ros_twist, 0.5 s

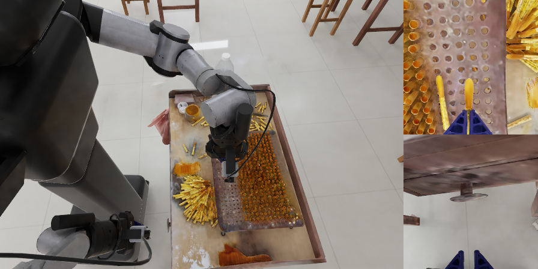R 161 -186 -26, 54 27 -80, 8 -96 -28, 10. L 427 3 122, 3 -13 -99, -100 -2 -3, 4. Camera 356 -321 825, -1 53 -85, 100 2 0

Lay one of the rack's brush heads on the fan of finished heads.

right_twist: {linear: {x: 0.000, y: 0.000, z: 0.000}, angular: {x: 0.00, y: 0.00, z: 0.00}}
right_gripper: {position: 0.009}
left_twist: {linear: {x: -0.020, y: -0.022, z: 0.008}, angular: {x: -0.01, y: -0.01, z: -0.11}}
left_gripper: {position: 0.000}
